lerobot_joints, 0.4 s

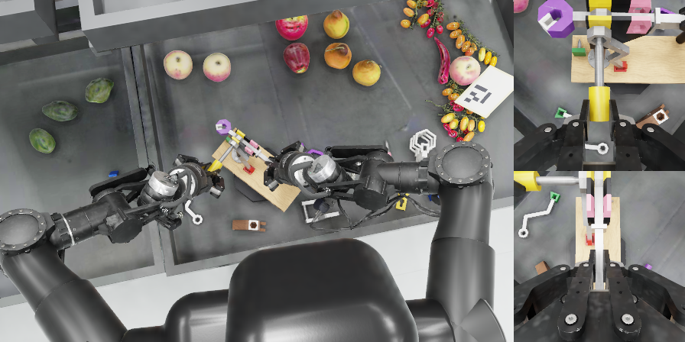R joints 70 -17 -9 90 101 -24 30, 369 -30 224, 36 35 -87, 72 -69 2, 10. L joints -61 32 -1 -98 -94 31 -26, 364 113 223, 35 -33 -88, -68 -74 0, 22. Camera 95 30 1314, 23 -2 -97, -9 -100 0
{"right_j1.pos": 69.7, "right_j2.pos": -16.7, "right_j3.pos": -9.2, "right_j4.pos": 89.8, "right_j5.pos": 100.8, "right_j6.pos": -24.3, "right_j7.pos": 29.6, "right_grip.pos": 12, "left_j1.pos": -61.1, "left_j2.pos": 32.0, "left_j3.pos": -0.9, "left_j4.pos": -97.7, "left_j5.pos": -94.1, "left_j6.pos": 30.9, "left_j7.pos": -25.5, "left_grip.pos": 25}

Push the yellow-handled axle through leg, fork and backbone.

{"right_j1.pos": 69.7, "right_j2.pos": -16.7, "right_j3.pos": -9.2, "right_j4.pos": 89.8, "right_j5.pos": 100.8, "right_j6.pos": -24.3, "right_j7.pos": 29.6, "right_grip.pos": 0, "left_j1.pos": -62.9, "left_j2.pos": 31.0, "left_j3.pos": 0.8, "left_j4.pos": -96.8, "left_j5.pos": -95.1, "left_j6.pos": 29.9, "left_j7.pos": -25.5, "left_grip.pos": 0}
